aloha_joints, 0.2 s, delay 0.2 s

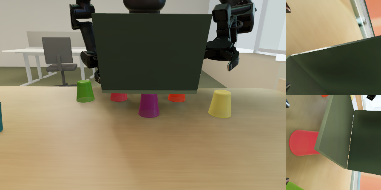R joints 51 -27 27 -78 3 -48 -14, 90 -149 59, 85 41 -34, 44 -90 0, 107. L joints 37 49 -2 -127 28 28 -13, 336 210 164, 60 -52 -61, -65 -76 0, 107. Camera 916 3 261, -95 -1 -31, -1 100 1
[0.646, 0.848, -0.035, -2.223, 0.491, 0.485, -0.225, 1.00, 0.894, -0.464, 0.471, -1.360, 0.053, -0.846, -0.245, 1.00]

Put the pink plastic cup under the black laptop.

done
